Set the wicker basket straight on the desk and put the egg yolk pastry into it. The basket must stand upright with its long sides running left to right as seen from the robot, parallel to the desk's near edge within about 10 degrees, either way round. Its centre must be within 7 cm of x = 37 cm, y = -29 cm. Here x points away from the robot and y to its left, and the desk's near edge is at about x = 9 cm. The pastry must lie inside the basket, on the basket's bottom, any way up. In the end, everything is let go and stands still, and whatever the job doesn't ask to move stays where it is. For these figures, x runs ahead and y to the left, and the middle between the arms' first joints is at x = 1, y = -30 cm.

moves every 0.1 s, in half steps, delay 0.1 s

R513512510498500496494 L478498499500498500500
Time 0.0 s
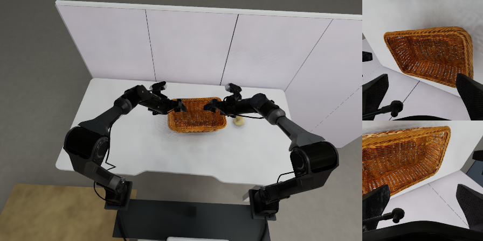C558 R536687379440571536421441483100 L495686377559577524420554524100

R525524519495500494494 L455496496500496500500
R538538529490500487485 L432492493500490500500
R545540537489500481488 L420484489501484498500
R545540537486498479494 L420482489502482497500
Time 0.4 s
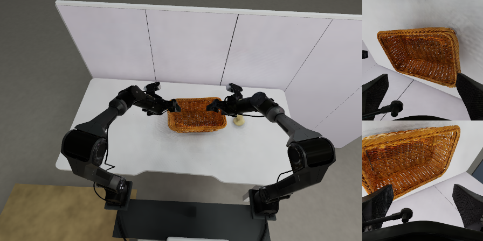C558 R540691382443575534418444486087 L488687377557578526418553521100

R546540535484500478488 L417482490502482497500
R549542535483500477488 L417482490502482497500
R549542535483502477493 L420482489500482497500
R549540535484502478488 L424482490500482497500
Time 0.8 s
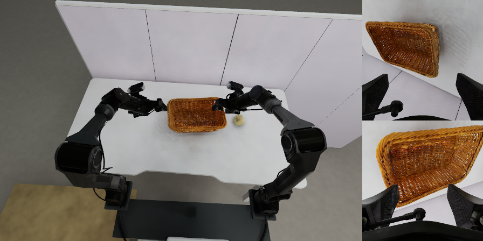C558 R547699388453584526412454490073 L473685377554577533416553511100

R544536531486502479489 L433484489502484497500
R538530526488502483494 L443486489502486497500
R531522521491500486500 L454488490502490497500
R525516517491500488500 L466488492502492497500
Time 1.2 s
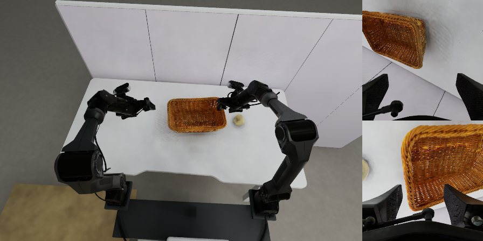C558 R554705392463591519407464493062 L461684376550577539415553502100

R521512516493500492493 L475488493
R517510513496502495493 L480488493
R516508512 L485490493501500498500
R516506512 L488490496
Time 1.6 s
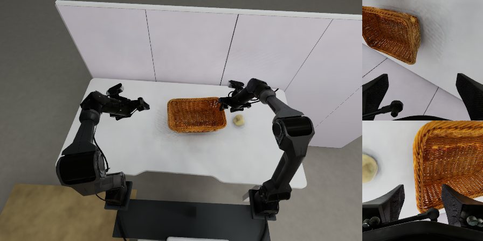C558 R556708394467593516406468494056 L456683376548577541415553499100

R516506512500502497500 L488488496502498497500
R515506514 L487488497
R511504511 L490486497
R508500509 L497486498
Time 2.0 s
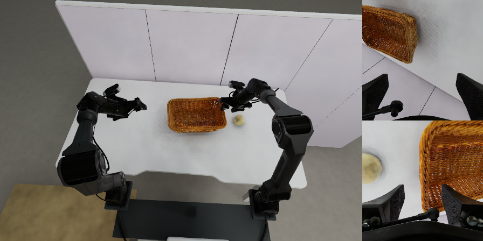C558 R558710395468594515405469495055 L453683375548578541415553498100

R505498506 L503486500
R504496505 L504486501
R504494505 L504486501
R504494505 L504486501
R505494504 L506486502
R505496504 L506486502
R505496504 L506486502
R503496502 L506486502
R503496502 L506486502
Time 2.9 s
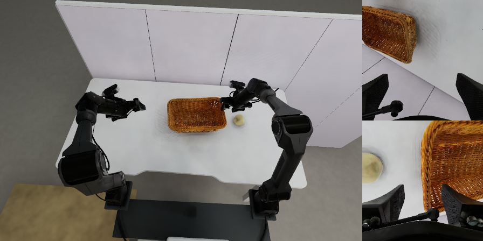C558 R559710396469594515405469496055 L452683375548578541416554498100

R503496502 L504488501
R505496504 L503492500
R503496502 L502496501
R503496502
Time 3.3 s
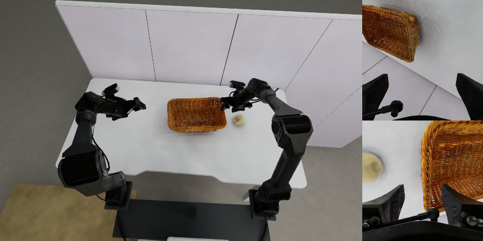C558 R559710396469594515405469496055 L452682375549577542416554499100

R503496502
R502496504
R496516502
R489538501
R479564501
R472580501
R470566503
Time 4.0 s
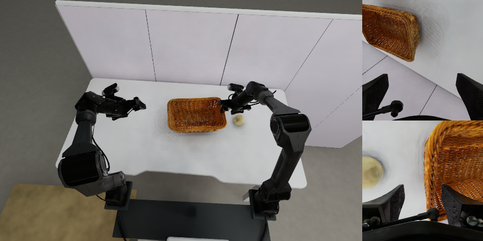C558 R558717396470594514405470496055 L452682375549576542416554499100

R476548505
R482534507
R484526505
R485526503
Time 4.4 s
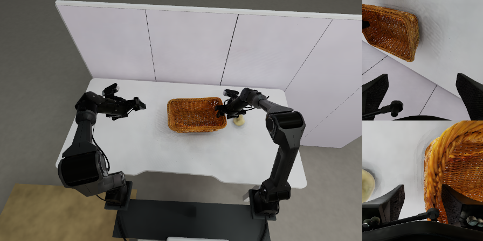C558 R555726395470594514405470496055 L452682375549576542416554499100

R488516503502500501460
R492508504502500501460
R495502504502500501460
R495500504502500501478
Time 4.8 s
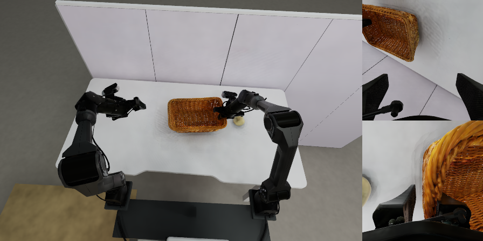C558 R554728395469594514405470495016 L452682375549576542416554499100

R498500503502502501491
R498500503502502501491
R498500503502502501491
R499482504
R499466504
R498436503501502506491
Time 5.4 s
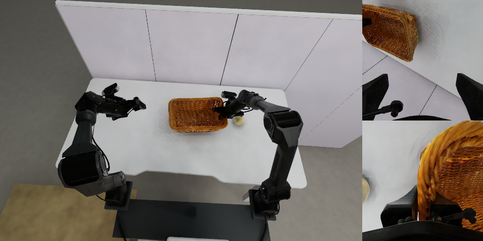C558 R554728395470594514405470495010 L452682375549576542416554499100

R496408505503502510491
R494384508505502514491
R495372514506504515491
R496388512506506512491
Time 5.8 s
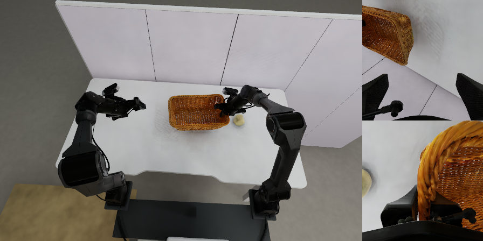C558 R554721394468594511405468494010 L452682375549576542416554499100

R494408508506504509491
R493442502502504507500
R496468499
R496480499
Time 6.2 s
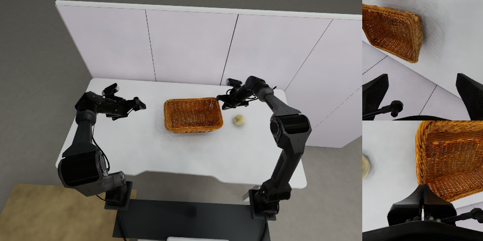C558 R553707396464592514407465495000 L452682375549576542416554499100

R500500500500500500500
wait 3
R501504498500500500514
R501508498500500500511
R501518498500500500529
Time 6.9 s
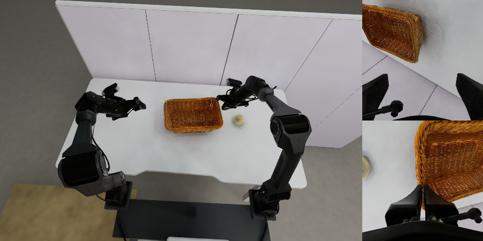C558 R553707396464592513407464495003 L452682375549576542416554499100

R502526501501500498521
R500532503502500497532
R498534506502500497522
R489552504504500495513
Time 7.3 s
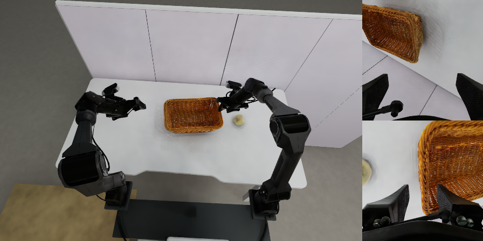C558 R554710395465593512406465496042 L452682375549576542416554499100

R482570504505500494500
R478574503506498492500
R479562504505498494500
R482550504
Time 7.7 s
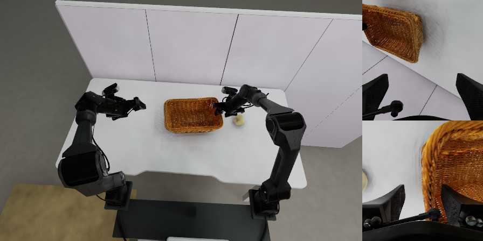C558 R552720395467594513405468496054 L452682375549576542416554499100

R486538505
R489532504
R489520504503500500460
R492510504502500501460
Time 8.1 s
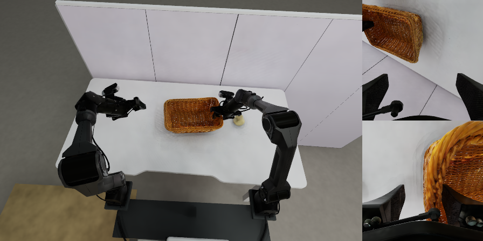C558 R550727395470594513405470495047 L452682375549576542416554499100

R493504502502502501460
R495502504503502502479
R498502503502502501491
R499502504502502501491
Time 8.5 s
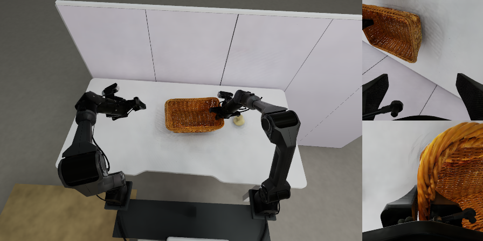C558 R549728395469594513405470494010 L452682375549576542416554499100

R499502504502502501491
R493500492502508501491
R491500483502512501491
R492500481502514501491
R489500479502514501491
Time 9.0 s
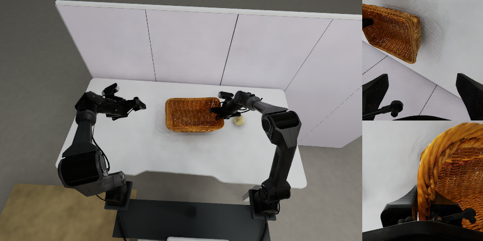C558 R549728394470594515405470497010 L452682375549576542416554499100

R487500477500512500491
R487500475499512502491
R489500479499510502491
R490498480500508500491
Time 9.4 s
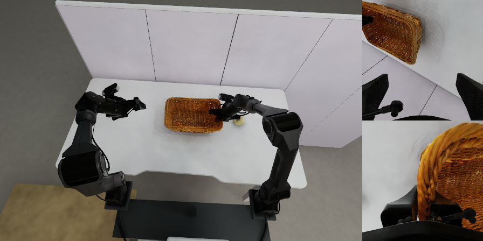C558 R548728391471594517405470503010 L452682375549576542416554499100

R489498481502508501491
R487498480502506501491
R491498486
R493498490
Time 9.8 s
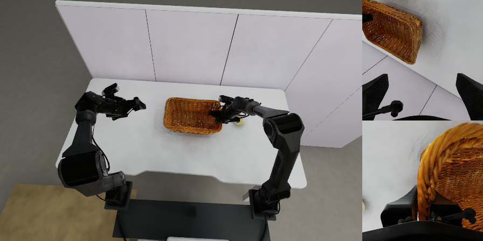C558 R548728388472594518405470507010 L452682375549576542416554499100

R493498492
R494498495
R494498495
R494498495
R494498495
R494498495
R494498495
